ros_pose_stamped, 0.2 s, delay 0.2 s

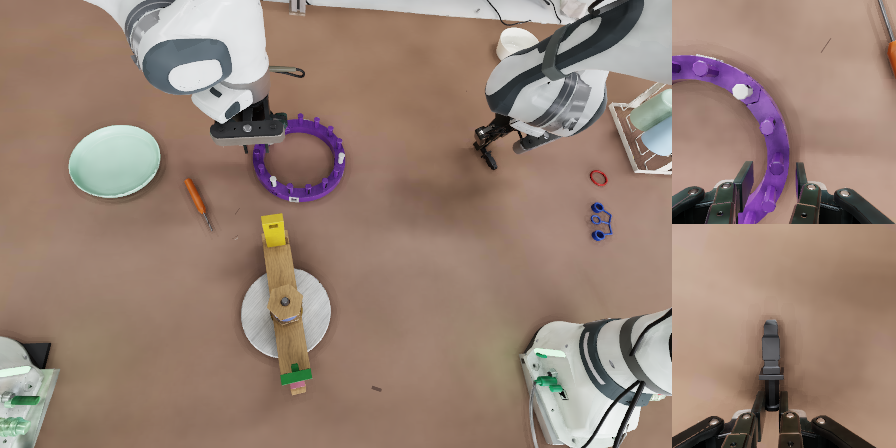R 509 -454 19, 9 4 -99, -40 92 0, 16. L 446 96 66, 0 0 -100, -10 100 -1, 40. Camera -3 7 706, 38 -11 -92, -4 -99 10
right_pose: {position: {x: 0.5087, y: -0.4545, z: 0.0188}, orientation: {x: -0.204, y: 0.978, z: 0.011, w: 0.049}}
right_gripper: {position: 0.0156}
left_pose: {position: {x: 0.4461, y: 0.0957, z: 0.0660}, orientation: {x: -0.048, y: 0.999, z: -0.002, w: 0.001}}
left_gripper: {position: 0.0403}

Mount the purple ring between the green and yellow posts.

right_pose: {position: {x: 0.5088, y: -0.4544, z: 0.0190}, orientation: {x: -0.203, y: 0.978, z: 0.010, w: 0.050}}
right_gripper: {position: 0.0003}
left_pose: {position: {x: 0.4451, y: 0.0972, z: 0.0415}, orientation: {x: -0.049, y: 0.999, z: 0.000, w: 0.002}}
